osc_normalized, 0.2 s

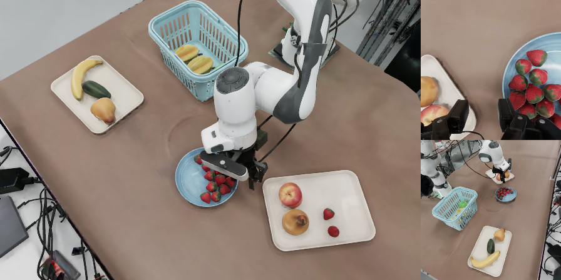R 561 246 106, 8 29 -95, 29 -92 -25, 39. Camera 839 410 966, -31 -34 -89, -74 67 0

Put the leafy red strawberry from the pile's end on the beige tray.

[0.116, -0.136, -0.023, 0.052, 0.033, 0.011, -0.24]
